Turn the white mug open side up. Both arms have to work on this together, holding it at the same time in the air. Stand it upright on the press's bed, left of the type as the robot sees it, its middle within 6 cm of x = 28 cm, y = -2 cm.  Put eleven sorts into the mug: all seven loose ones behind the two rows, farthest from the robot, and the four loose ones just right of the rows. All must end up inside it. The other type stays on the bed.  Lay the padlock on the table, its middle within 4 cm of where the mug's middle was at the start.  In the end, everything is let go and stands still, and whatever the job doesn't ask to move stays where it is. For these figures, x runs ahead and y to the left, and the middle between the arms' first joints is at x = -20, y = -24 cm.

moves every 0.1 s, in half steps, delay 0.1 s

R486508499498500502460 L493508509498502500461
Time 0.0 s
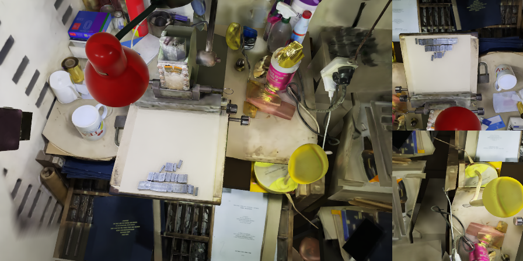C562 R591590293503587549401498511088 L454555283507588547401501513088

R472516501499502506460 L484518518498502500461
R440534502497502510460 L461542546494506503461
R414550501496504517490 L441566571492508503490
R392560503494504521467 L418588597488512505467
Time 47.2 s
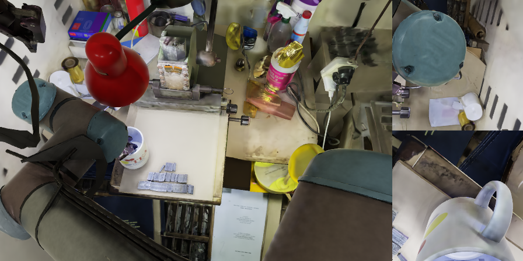C562 R458672332530593518448500585032 L427585335478592532402479493061

R500506500
hold
hold
hold
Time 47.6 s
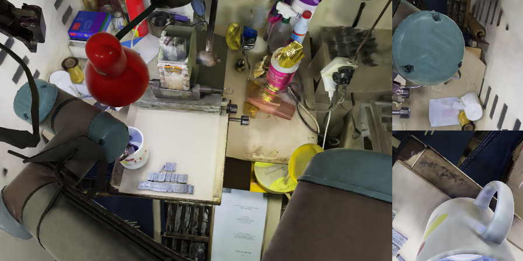C562 R458673332530593518448500585030 L427585335478592532402479493061

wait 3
R496486498
R492472497
R479438494
R469406489502500500500
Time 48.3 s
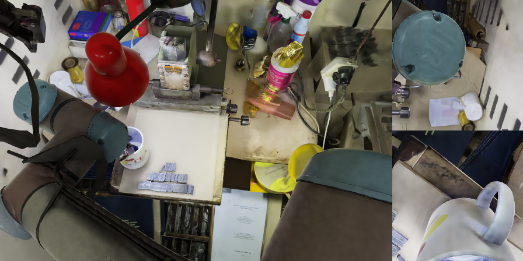C562 R457672332531593518448501585030 L427585335478592532402479493061

R503408472510504499500
R543424453516510500500
R596456434518520502500
R636484417519530504500
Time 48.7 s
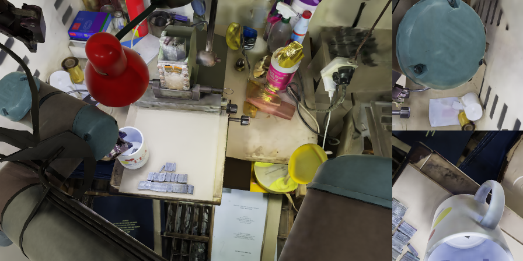C562 R461662327532592522451497587030 L427585335478592532402479493061

R656508413513544509500
R668524412507554513500
R655530421502556516500
R640532431498556516500
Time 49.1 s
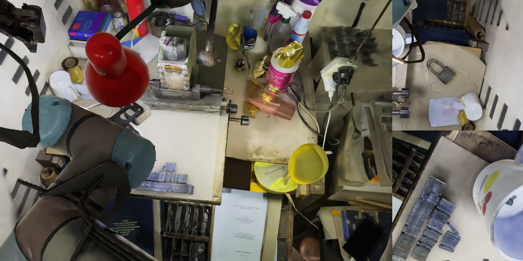C562 R479664317532593519469491595030 L427585335478592532402479493061

R607526447497544514500
R580520459497534510500
R552512474499522508500
R531506485498514504500
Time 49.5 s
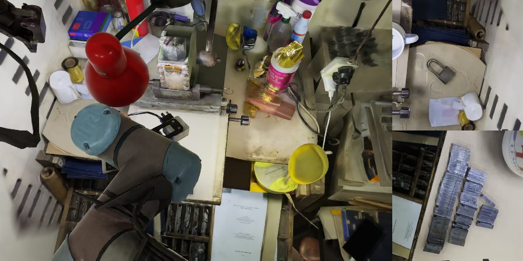C562 R490667312530594513484491598030 L427585335478592532402479493061

R515502492498508504500
R508500497
R504498498
hold
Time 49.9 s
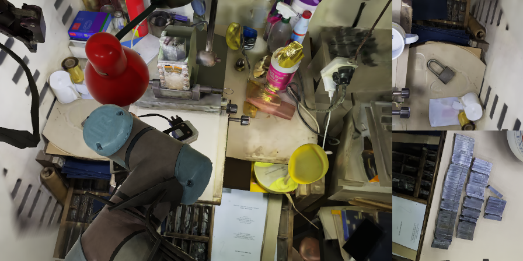C562 R492667311529595512487492599030 L427585335478592532402479493061

hold
hold
hold
hold
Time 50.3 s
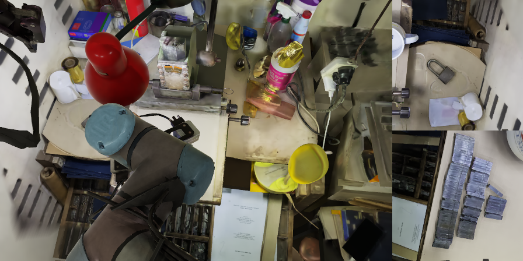C562 R492667311528595511488492599030 L427585335478592532402479493061

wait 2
R506512495499508508500
R513524491496514517500
R528552479490534537500
R543574469484550556500
R541588470486548556500
R536596474487540548500
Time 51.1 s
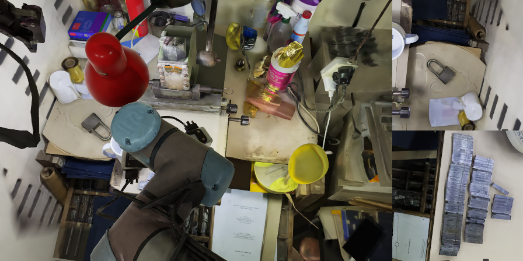C562 R495674308514599504504495600030 L427585335478592532402479493061

R522588482491526533500
R513580489496516519500
R507566493497508508500
R506554495498504504500
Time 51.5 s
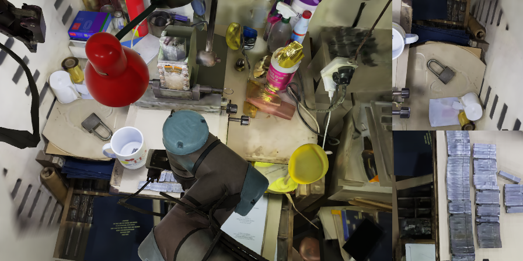C562 R498685306501600500515500599030 L427585335478592532402479493061

R504536498
R502524498
R502514500
R500508500
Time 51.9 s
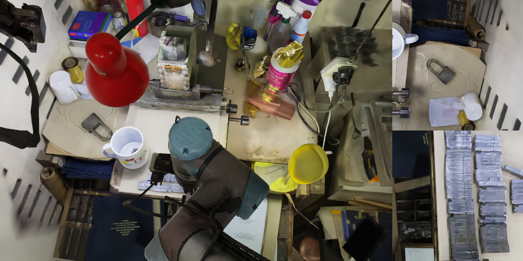C562 R498688306500600500515500599030 L427585335478592532402479493061

R500506500
R500504500
hold
hold
